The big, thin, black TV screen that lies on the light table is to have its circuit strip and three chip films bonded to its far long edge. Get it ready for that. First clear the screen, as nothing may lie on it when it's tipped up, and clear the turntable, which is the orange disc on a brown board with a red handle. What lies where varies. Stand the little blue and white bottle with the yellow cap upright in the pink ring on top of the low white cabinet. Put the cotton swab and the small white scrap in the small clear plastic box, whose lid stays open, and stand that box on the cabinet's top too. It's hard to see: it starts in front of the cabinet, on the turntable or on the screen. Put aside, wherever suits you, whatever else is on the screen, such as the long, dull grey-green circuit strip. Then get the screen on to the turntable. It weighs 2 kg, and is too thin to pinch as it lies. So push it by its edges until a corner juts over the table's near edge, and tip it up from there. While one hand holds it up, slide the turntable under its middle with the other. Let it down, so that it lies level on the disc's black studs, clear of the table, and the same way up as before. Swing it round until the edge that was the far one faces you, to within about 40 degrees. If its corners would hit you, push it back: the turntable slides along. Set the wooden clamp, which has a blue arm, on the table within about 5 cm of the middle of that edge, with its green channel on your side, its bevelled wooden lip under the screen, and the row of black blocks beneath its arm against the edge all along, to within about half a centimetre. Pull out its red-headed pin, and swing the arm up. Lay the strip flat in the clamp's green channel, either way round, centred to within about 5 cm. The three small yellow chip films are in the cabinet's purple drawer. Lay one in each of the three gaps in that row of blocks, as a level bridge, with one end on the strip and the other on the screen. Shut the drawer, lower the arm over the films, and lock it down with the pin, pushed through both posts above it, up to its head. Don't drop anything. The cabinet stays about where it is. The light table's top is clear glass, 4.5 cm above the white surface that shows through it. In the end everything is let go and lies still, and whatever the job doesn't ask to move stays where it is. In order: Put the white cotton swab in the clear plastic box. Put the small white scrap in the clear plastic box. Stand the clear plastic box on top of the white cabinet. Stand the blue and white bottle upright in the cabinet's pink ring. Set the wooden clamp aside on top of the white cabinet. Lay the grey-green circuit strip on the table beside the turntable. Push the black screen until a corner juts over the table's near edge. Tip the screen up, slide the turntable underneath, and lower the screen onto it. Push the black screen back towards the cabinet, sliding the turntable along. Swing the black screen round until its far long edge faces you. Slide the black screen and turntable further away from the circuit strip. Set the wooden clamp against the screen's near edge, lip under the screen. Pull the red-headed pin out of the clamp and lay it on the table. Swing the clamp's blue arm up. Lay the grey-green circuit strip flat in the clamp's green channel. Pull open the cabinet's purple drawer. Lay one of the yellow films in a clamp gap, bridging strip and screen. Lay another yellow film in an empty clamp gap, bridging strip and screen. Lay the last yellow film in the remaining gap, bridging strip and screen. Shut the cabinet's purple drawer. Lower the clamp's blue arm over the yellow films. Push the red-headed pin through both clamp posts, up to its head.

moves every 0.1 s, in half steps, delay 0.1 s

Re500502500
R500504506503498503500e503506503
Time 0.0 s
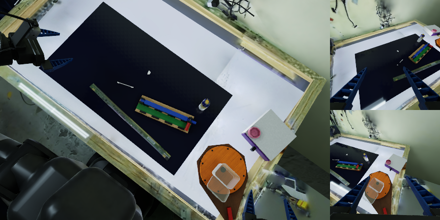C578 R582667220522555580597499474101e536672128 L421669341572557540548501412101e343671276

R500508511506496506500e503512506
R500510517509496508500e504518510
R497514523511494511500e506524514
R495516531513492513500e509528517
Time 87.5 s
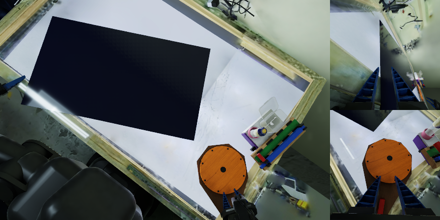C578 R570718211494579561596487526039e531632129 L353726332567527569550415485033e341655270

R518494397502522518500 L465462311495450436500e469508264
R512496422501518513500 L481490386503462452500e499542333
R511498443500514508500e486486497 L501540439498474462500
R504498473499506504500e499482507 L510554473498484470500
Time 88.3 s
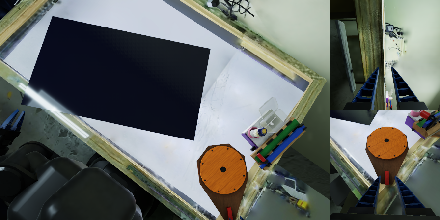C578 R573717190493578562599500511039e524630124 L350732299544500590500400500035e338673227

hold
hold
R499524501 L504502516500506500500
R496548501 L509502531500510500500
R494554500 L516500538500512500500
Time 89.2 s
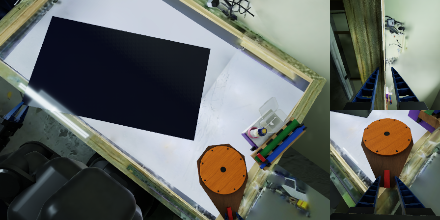C578 R572728191493577563599500511039e529632127 L354732308553500585500400500035e338676230

R499506496 L510500516500506500500
L504500507e503508494
Re504494507 Le504506490
Re504494507
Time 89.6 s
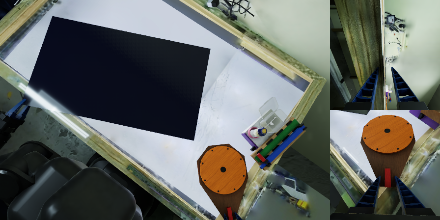C578 R572730191493578562599500510039e530631128 L356732310556500583500400500035e338677231

hold
hold
hold
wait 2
R500500500503500500460 L501500501500500500466
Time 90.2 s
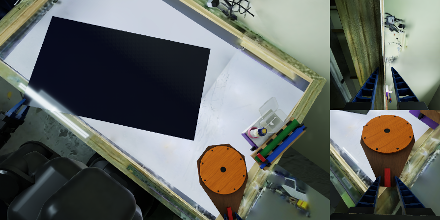C578 R572730190493578562599500510039e530631129 L356732310556500583500400500035e338677231

R500500500503500500460 L501500501500500500466
R499502499500500500475 L500498500500500500480
R500500500499500501485
R500500500499500501485
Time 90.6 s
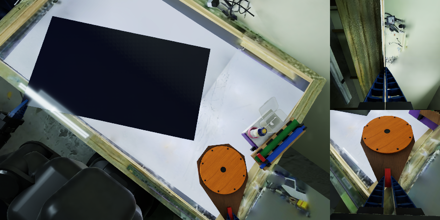C578 R572730191493577563599500510016e530631129 L356732310556500583500400500002e338677231

R499500499500500500485
hold
hold
hold
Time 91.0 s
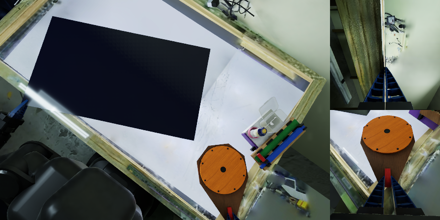C578 R572730191493578563599500510016e530631129 L356732310556500583500400500002e338676231

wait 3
R500498500 L501488501497500500499
R500496500 L501476501496500501499
R501494501 L501474501496500501499
R500496503e506486514 L500474503496500501499
R500496503e509482517 L501470504494500503499e500466480
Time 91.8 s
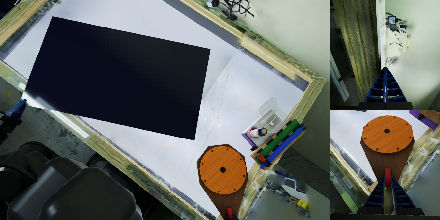C578 R572729190494577563599500510016e530630129 L356729310555504583501400504002e337671229

L501468504493500501499e501464476
L500470503
L501472504496500501499
L500470506493500501499
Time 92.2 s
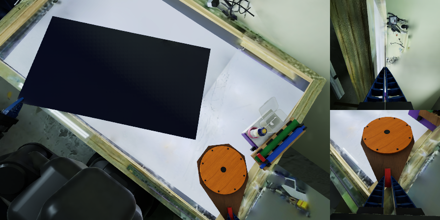C578 R572729191494577563599500510016e531628131 L356723311555509583502400509002e337663227

Re509488514 L500468506493500501499
Re509486517 L501468504494500500499
L501468504494500500499e504464490
L501476504e506474489
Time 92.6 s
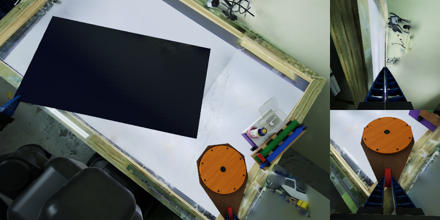C578 R572729191493577563599500511016e532627133 L356718312555514582503401514002e337655227

R507502504500496500490 L501476504496500501499
R513500513500492500490 L500472506493500501499
R514500517500490500490 L501468507493500501499
R514498517500488500490 L501468507493500501499
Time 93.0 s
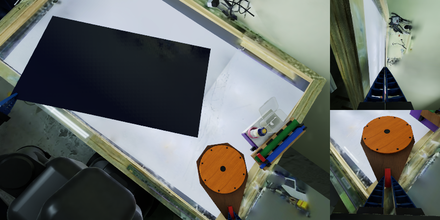C578 R573729192491578562599500514016e534628134 L356713312555518582504402519002e338648227

R516498515500488500490e523508520 L501470507493500501499
R511498514501492499490 L501476504
R510500518500492500490 L501476504496500501499
R509498525501490501490 L501472507493500501499
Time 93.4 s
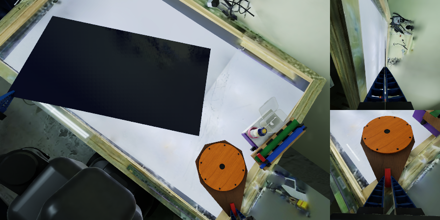C578 R576729195487578561598500521016e538630137 L357708313555522581505403523002e339640228

R511498531503488500490 L501470510493500501499
R510498530500488500490 L501470510493500501499e513468499
R510496532500486500490 L501470510493500501499e514470497
R507496527503490500490 L501476507
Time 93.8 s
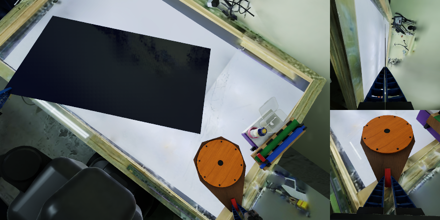C578 R578730200481578560595500530016e542633139 L357702315555527579506404529002e342633229

R506496528503492500490 L501476507496500501499
R503496531501490499490 L501474507496500501499
R499494535501488499490 L501472510496500501499
R500494534501490501490 L501472510493500501499
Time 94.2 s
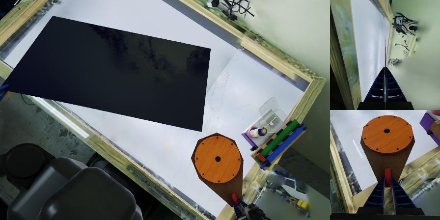C578 R578730205477578558593500537016e545636142 L357698316555531578507406532002e344627230

R500496534501490501490 L501472510493500501499
R500496534501490499490 L501474510496500501499
R495494534501490499490 L501474510496500501499
R493494533503492500490 L500474511494498503499
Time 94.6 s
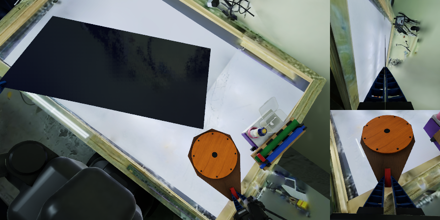C578 R578730211473578556590500543016e548639145 L358693318554535576508407537002e347622231

R492496534503492500490 L501474513494498503499
R492496534501492501490 L500474511496500501499e511488491
R492494534500492500490 L500474511496500501499e508494486
R492494534501492499490 L499472513496500501499
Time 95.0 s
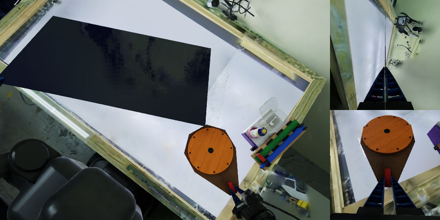C578 R576730216470578555588500548016e550640147 L358688320554540574509410542002e350617232

R492496525503494500490 L499478510
R490496524501494501490 L499480510497500503499
R489494528 L500476511496498501499e506498486
R486496531503494500490 L499474513496498501499e504500482
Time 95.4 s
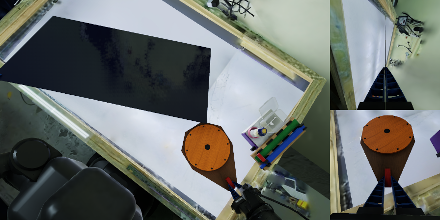C578 R574729221467578554586500552016e551642149 L359685322553543573510411545002e352615232

R485496533503494500490 L499472513497500503499
R486494531501494499490 L499472516496500501499
R485494533501494499490 L499474513496500501499e503500492
R487496527501494501490 L499478510e498508482
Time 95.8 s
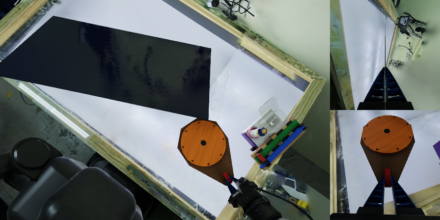C578 R572729226466578552584500555016e552643151 L359681324553547571510414549002e353613232

R486496526 L499476513499500501499
R485496527501498499490 L499474516496498501499
R480494528501496499490 L499474516497498503499e501500493
R479494527 L499476516497500503499e496508490
